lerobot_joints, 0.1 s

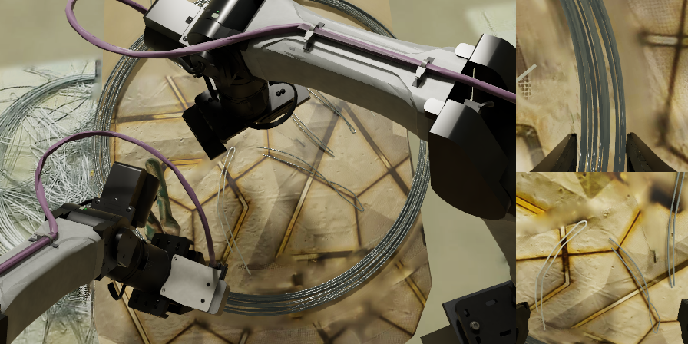R joints 41 123 110 -75 1 26, 322 -36 127, 4 1 -100, 25 -97 0, 89. L joints -34 101 45 -35 32 93, 159 98 16, -31 -42 -85, -81 59 0, 30. Camera 1 -1 852, 33 -3 -94, -31 -95 -8
{"right_j1.pos": 41.1, "right_j2.pos": 122.8, "right_j3.pos": 109.7, "right_j4.pos": -75.1, "right_j5.pos": 1.2, "right_j6.pos": 26.4, "right_grip.pos": 100, "left_j1.pos": -33.6, "left_j2.pos": 100.9, "left_j3.pos": 44.6, "left_j4.pos": -35.5, "left_j5.pos": 31.6, "left_j6.pos": 92.7, "left_grip.pos": 34}

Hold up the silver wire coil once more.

{"right_j1.pos": 41.1, "right_j2.pos": 122.8, "right_j3.pos": 109.7, "right_j4.pos": -75.1, "right_j5.pos": 1.2, "right_j6.pos": 26.4, "right_grip.pos": 100, "left_j1.pos": -33.5, "left_j2.pos": 100.9, "left_j3.pos": 44.5, "left_j4.pos": -35.5, "left_j5.pos": 31.7, "left_j6.pos": 92.6, "left_grip.pos": 55}
